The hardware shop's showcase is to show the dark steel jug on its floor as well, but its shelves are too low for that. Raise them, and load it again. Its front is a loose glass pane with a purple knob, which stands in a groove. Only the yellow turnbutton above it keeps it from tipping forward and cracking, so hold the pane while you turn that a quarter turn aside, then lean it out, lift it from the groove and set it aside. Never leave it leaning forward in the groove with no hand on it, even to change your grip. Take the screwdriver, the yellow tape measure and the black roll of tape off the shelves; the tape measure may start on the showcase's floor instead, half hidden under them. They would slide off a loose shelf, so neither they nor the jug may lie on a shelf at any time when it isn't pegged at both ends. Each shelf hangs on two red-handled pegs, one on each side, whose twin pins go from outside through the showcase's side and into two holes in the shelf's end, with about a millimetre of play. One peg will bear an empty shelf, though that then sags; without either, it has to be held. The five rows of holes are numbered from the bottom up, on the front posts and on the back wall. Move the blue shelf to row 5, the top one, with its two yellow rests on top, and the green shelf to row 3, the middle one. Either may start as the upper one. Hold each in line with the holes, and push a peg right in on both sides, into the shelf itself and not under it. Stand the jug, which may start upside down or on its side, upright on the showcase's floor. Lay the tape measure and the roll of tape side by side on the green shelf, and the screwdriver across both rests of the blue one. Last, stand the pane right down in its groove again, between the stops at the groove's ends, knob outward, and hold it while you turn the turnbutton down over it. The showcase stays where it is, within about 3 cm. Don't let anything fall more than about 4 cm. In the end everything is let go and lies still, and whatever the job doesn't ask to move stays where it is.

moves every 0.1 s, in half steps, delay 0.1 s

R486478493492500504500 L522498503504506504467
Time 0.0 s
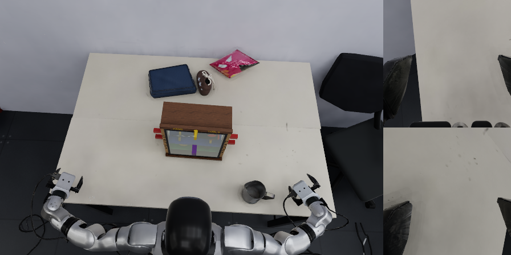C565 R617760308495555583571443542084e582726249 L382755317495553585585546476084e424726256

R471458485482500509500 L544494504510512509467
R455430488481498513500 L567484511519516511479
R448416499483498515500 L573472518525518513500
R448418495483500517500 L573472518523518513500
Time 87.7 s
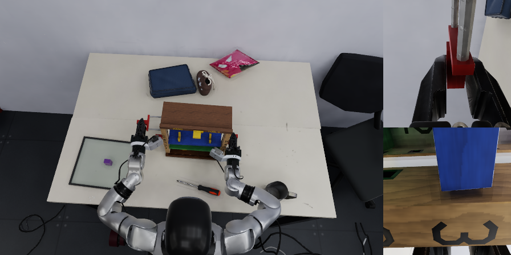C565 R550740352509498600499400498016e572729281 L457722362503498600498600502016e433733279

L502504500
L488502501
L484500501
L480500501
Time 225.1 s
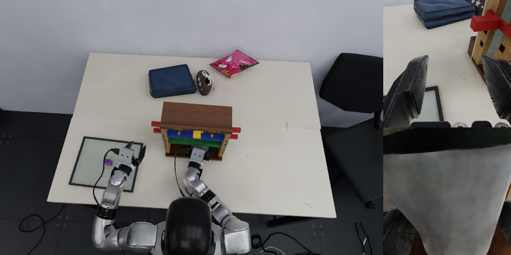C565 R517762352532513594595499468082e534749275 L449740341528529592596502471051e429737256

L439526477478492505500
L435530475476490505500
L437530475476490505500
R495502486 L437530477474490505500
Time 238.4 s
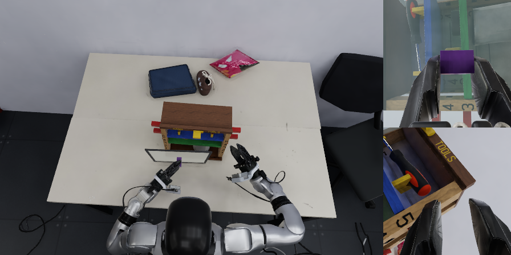C565 R545712331443451566554417485029e585717262 L496735324569488571498598519026e439748254

L538494498500506496490
L536492500500504496490
L540486500502506496490
L534490498502506496490
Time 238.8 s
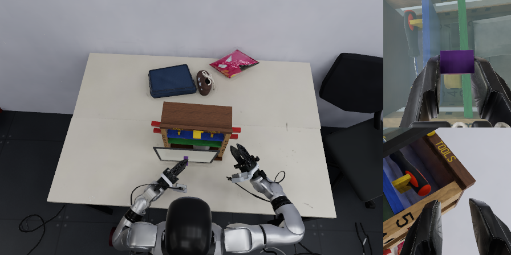C565 R545712331443451566554417485029e585717262 L502736325570489570497598518026e443751257

L530490496502506496490
L528488497502504494490
L528486497502504494490
L526486497502504494490
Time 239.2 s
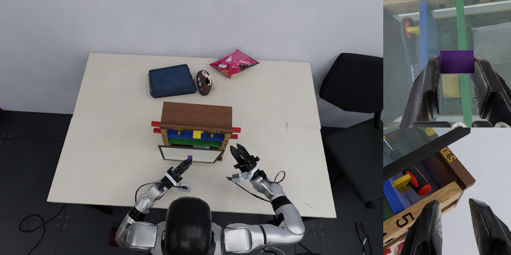C565 R545712331443451566554417485029e585717262 L506736326571490570497599517026e446752260

L524486495504506496490
L518486495504504496490
L516484493504504494490
L512484491504504494490
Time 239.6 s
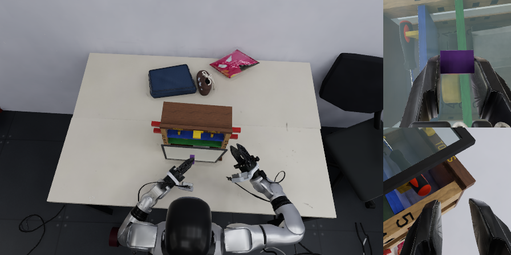C565 R545712331443451566554417485029e585717262 L507737326571491570496598517026e447752261

L512484491504504494490
L512484491504504494490
L512484491504504494490
L510484494504504494490
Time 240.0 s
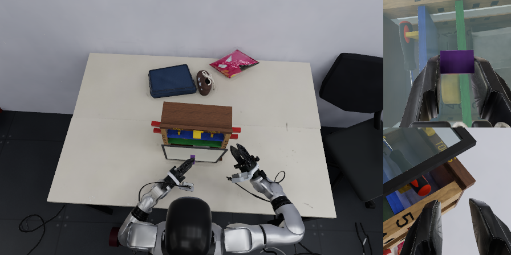C565 R545712331443451566554417485029e585717262 L508736326571490570497599517026e447753261

L506488496502504496490
L502494498
hold
hold
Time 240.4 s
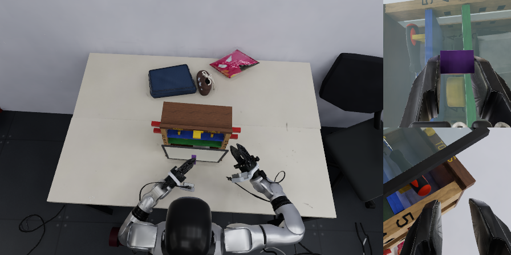C565 R545712331443451566554417485029e585717262 L509735326572488568499598518026e447753261

hold
hold
L501504512
L499508520
L499510522
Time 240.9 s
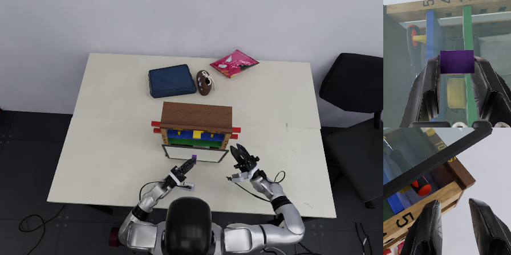C565 R545712331443451566553417485029e585717262 L509734326573488568500598518026e447753262

L497512520500498498490
L497508518
L497508518
L499506514
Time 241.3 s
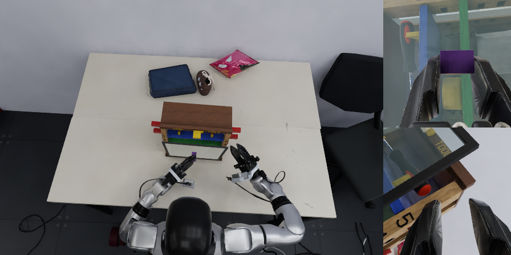C565 R545712331443451566553417485029e585717262 L509736329572487568500598518026e448752264

L499506516
L499506518
L501504514
L500502508
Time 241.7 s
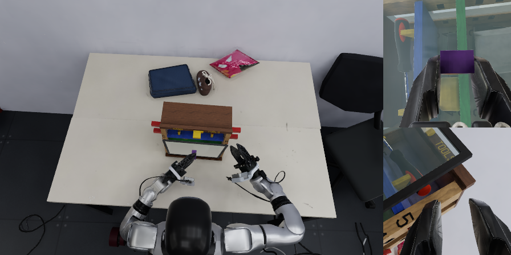C565 R545712331443451566553417485029e585717262 L509737332572488568500598518026e448752266

L498500504
hold
hold
hold
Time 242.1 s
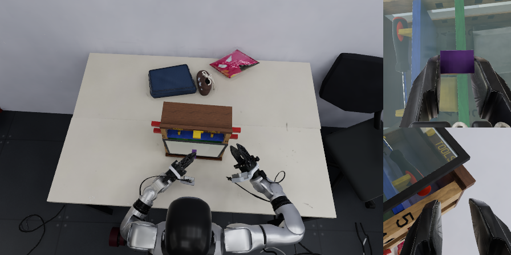C565 R545712331443451566553417485029e585717262 L509737332572488568500598518026e448752266

hold
L498504502
L498508500
L498512500
L498516500
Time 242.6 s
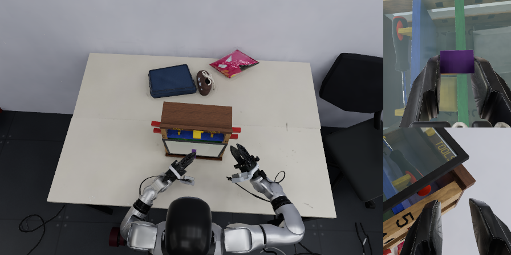C565 R545712331443451566553417485029e585717262 L509738332572486568501598518026e448752266

L500520498
L500524498
L500520498
L500512498
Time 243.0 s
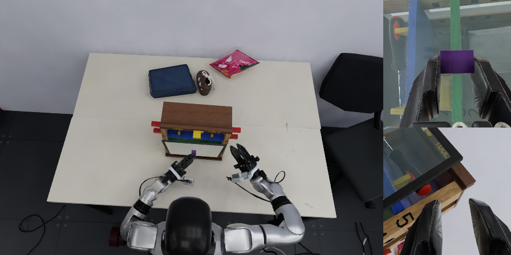C565 R545712331443451566553417485029e585717262 L509739332572486568501598519026e449753266

L500510498
L500510500
L500510500
L500510500
L500510500
L500508500
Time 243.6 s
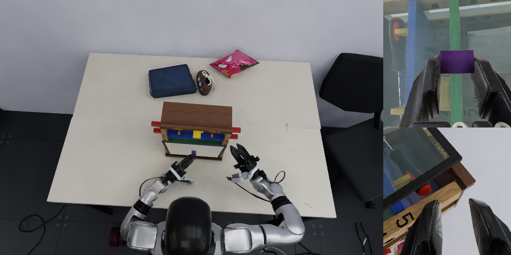C565 R545712331443451566553417485029e585717262 L509740332572486568501598520026e449753265

L498508500
L498506506492498502490
L499504512488498503490
L499502514486498503490
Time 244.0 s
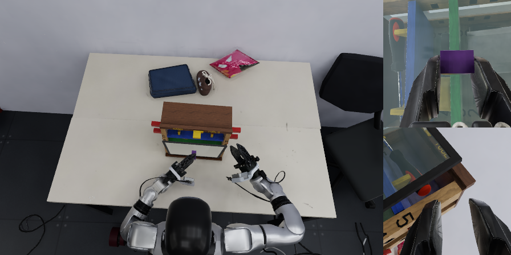C565 R545712331443451566553417485029e585717262 L509740332572487568501598519026e449753266

L499502516484500503490
L499502516484500503490
L499500516486500503490
L499500516486500501490
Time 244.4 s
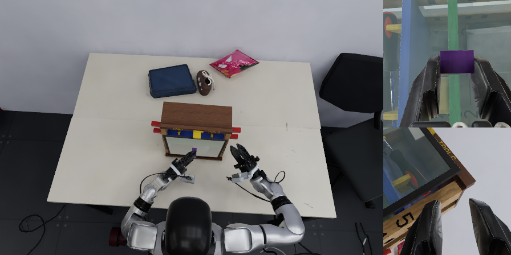C565 R545712331443451566553417485029e585717262 L509739335572492569500599511026e449752268

L499500516484500501490
L499500516486498501490
L499502510490498503490
L498502506
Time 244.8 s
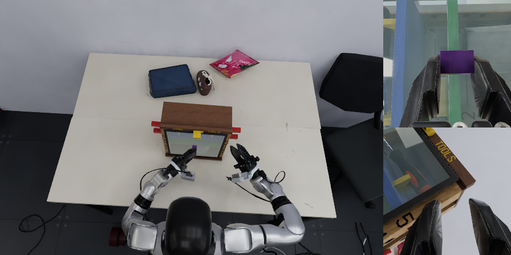C565 R545712331443451566553417485029e585717262 L510739337572497569499600504026e450752271

L498502504
L498502502
hold
hold
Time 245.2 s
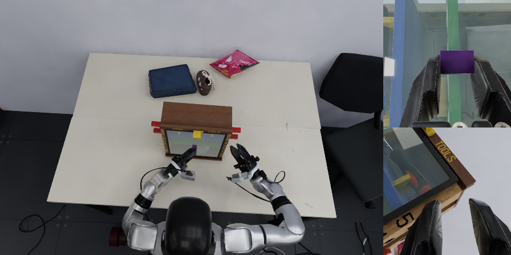C565 R545712331443451566553417485029e585716262 L510739337572498569499600503026e450752271

R476492499499496490500
R454486498499494480500
R432476497500494470500
R424476498500494466500
R446482499499496476500
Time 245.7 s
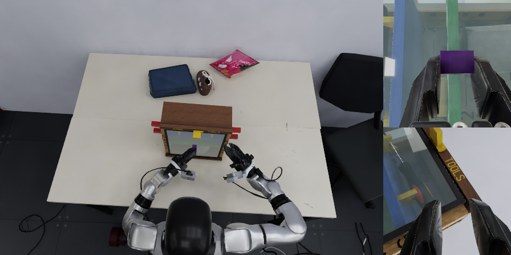C565 R535708330433461563540409486029e585713263 L510739338572499570499600503026e450752271

R446484501499496476500
R438482501496496470500
R448484501499496476500
R452492500495496476500
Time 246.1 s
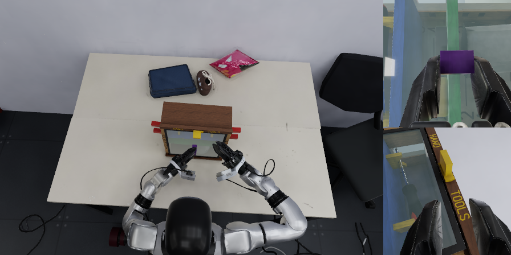C565 R526704330426470560527405487029e584711266 L510739338572499570499600503026e450752271

R450492501497496474500
R448488505497496480500
R459496512495500486500
R469500522496502494500
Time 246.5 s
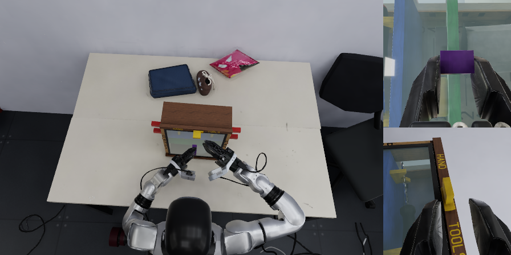C565 R517701330421481558515402488029e583710271 L510739338572499570499600502026e450752271

R473500525
R475502529
R478502533
R485502523
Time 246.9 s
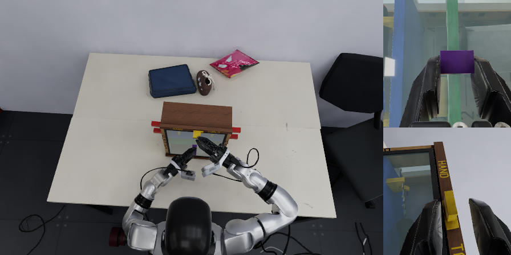C565 R511700333420482557514402490029e580713277 L510739338572499570499600502026e450752271

R495502512
R500502506500502498484
R500498504502500498484
R500498504502500498490
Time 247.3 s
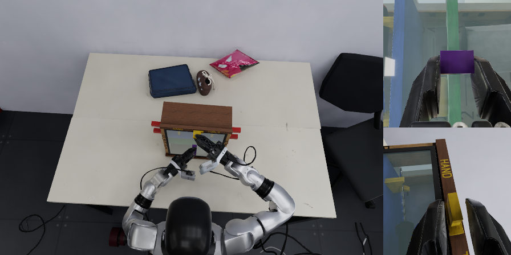C565 R510701335421483558513401490014e579714279 L510739338572499569499600502026e450752271

hold
hold
hold
hold
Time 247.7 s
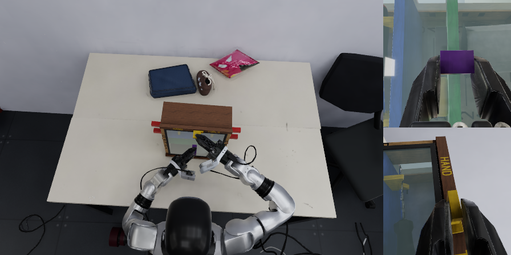C565 R510700336421484559513401490013e579714279 L510739338572499569499600502026e450752271

R498500498493498514507
R500500498485494529507
R502500500480494539500
R504496502480492541500
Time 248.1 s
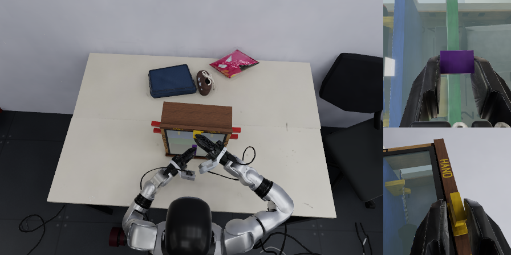C565 R510701336421479558522403494019e578716279 L510739338572499569499600502026e450752271

R504496502478494541500e488540499
R504498502478492541500e486542499
R504498502478492541500
R504498502478492539500
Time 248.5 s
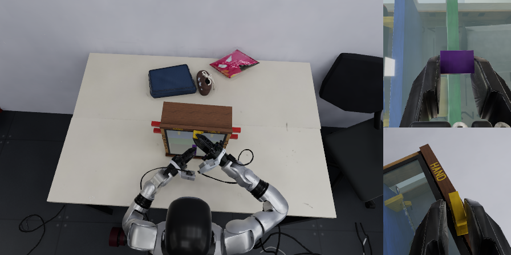C565 R510702336425467558545411507019e576723279 L510739338572499569499600502026e450752271

R504500502478492539500
R504502502478492541500
R504502502476492541500
R504502502476492541500
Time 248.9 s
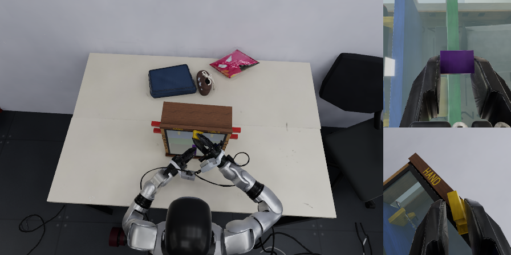C565 R509702336432457559564425520019e573729279 L510739338572499569499600502026e450752271

R502502500476492539500
R502502500478492539500
R502504500478492539500
R500504500478492541500
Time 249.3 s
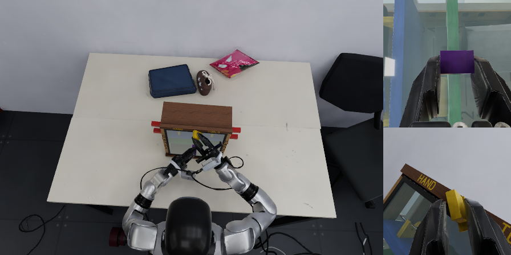C565 R509703336440450563578445531019e570734279 L510739338572499569499600502026e450752271

R498506500476490541500
R496506500476490539500
R496508498476490539500
R496508498476490539500
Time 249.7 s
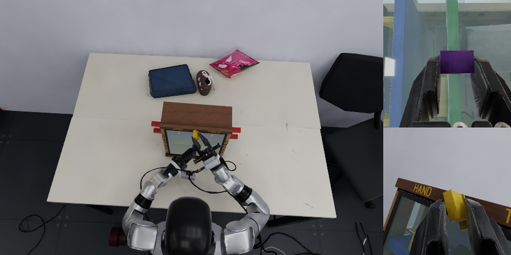C565 R509703336452444568588473540019e564739278 L510739338572499569499600502026e450752271

R496508498476488539500
R494510498478488539500
R494510498478488539500e461530486
R494512498476488539500
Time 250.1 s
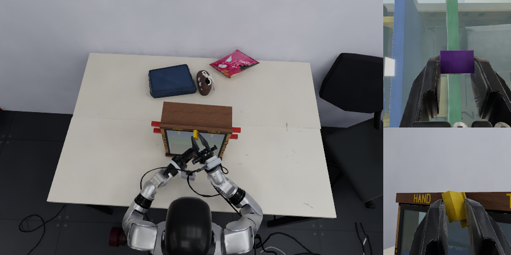C565 R508703336463441572589500546020e559744277 L510739338572499569499600502026e450752271

R494510498481492525500
R494510498489494511500
R492510498494496500508
R492510498494498500508
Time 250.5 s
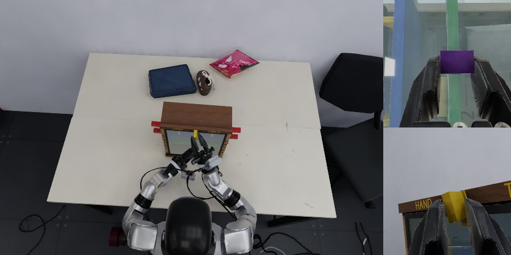C565 R508703336467441574587512548023e556746276 L510739338572499569499600502026e450752271

R494510500494498500505
R494512500494498500500
R494512500
R494512500
R497518490
R501522482
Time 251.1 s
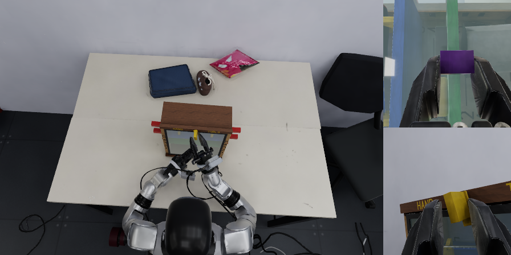C565 R508704336467441574587513548027e556746276 L510739338572499569499600502026e450752271

R501520474
R498504468
R496502470
R497504472
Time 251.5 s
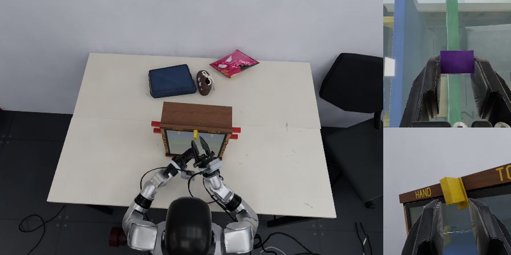C565 R509707334468444576587513547027e557747272 L510739338572499569499600503026e450752271

R497504474
R497504474
R497504476
R495500482
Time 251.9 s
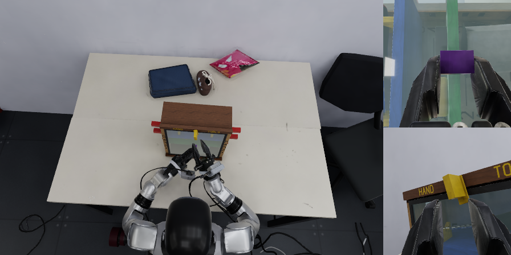C565 R510709331468444576587513547027e558748270 L510739338572499569499600503026e450752271

R493498486
R493498488
R493498488
R493498488
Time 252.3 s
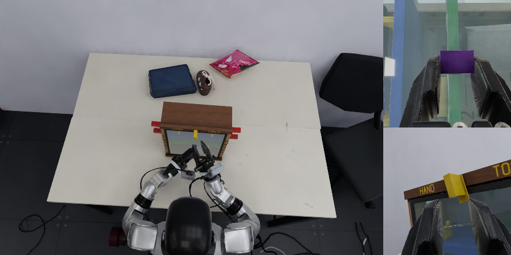C565 R510709330468444576587513547027e558748269 L510739338572499569499600503026e450752271

R496498492
R498500494
hold
hold
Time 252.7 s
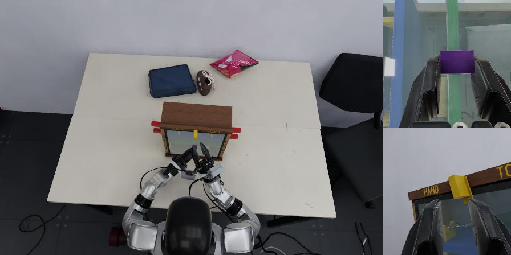C565 R509709329467443575586514548027e559748269 L510739338572499569499600503026e450752271

hold
hold
R516506497500498500500 L500500500500500500519
R532512492500494500500 L500500500500500500519
R553520485500488500500 L483498483500500498517
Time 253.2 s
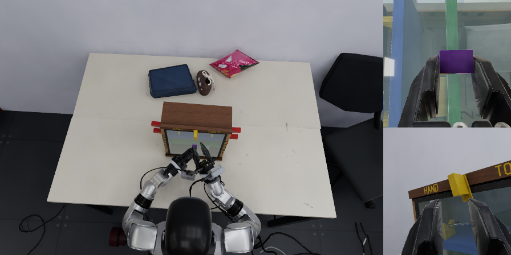C565 R511710328465444575586512549027e561747266 L508740338571502571497600500041e449751270

R567520483500484502500 L474490461504504496500
R575520480502484504500 L452486454504506496500
R573518484502486506500 L444484461504506496500
R563516487502488506500 L448480469506504492500
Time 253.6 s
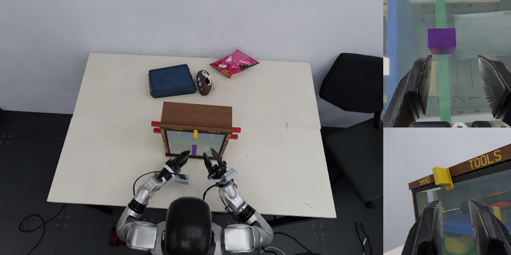C565 R520715325458445572581512557027e569744260 L501742334570503571495600500044e444750265

R542506496502494504500 L457478478506504492500
R522500501 L463480484506504492500
R510498503 L467482488504504494500
R508500504 L474488491502504494500
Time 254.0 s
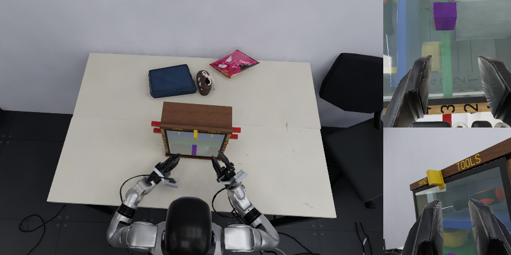C565 R526716323456443569578513561027e572741257 L492740330571501571497600501044e438747260

R508500504 L480490493502502494500
R508502506 L484490493502502494500
R506502504 L484490493502502494500
L484492493
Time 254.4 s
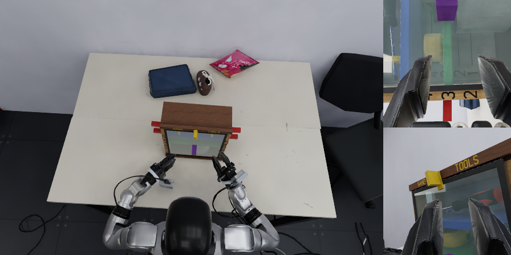C565 R527716324456443570579513560027e572741257 L488740330571501571497600501044e436745258

L486492493
L488492495
L492492496
L496494496
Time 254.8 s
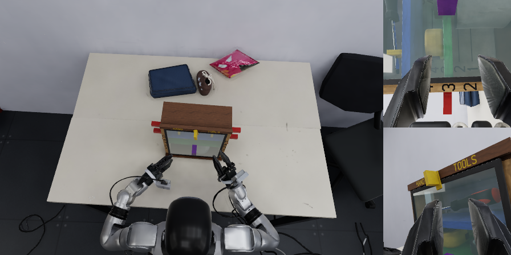C565 R527716324457443570579513560027e572741257 L486740329571501570498600501044e434744257

L500494496
L502494496
L502494496
L502494496
L502494498
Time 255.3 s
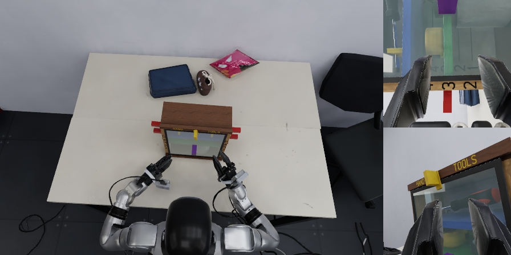C565 R527716324457443570579513560027e572741257 L485740329571500570498600502044e434743257

L502496498
L500498500
hold
hold
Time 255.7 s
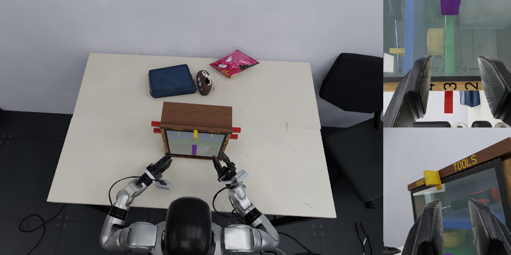C565 R527716324457443570579513560027e572741257 L486739329571499570500600502044e434743257

hold
hold
hold
hold
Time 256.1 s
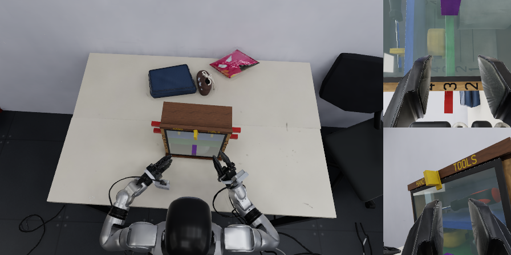C565 R527716324457443570579513560027e572741257 L486739329571499570500600502044e434743257

hold
hold
hold
hold
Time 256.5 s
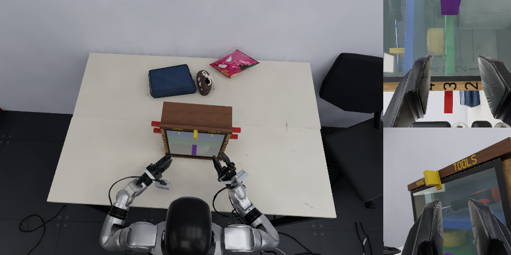C565 R527716324457443570579513560027e572741257 L485739329571499570500600502044e434743257

hold
hold
hold
hold
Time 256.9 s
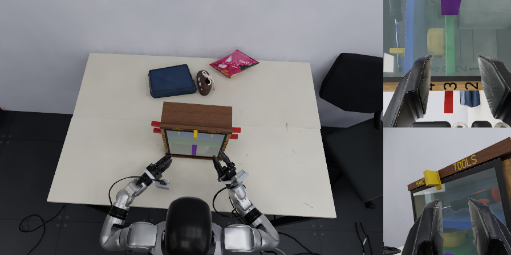C565 R527716324457443570579513560027e572741257 L485739329571499570500600502044e434743257

done
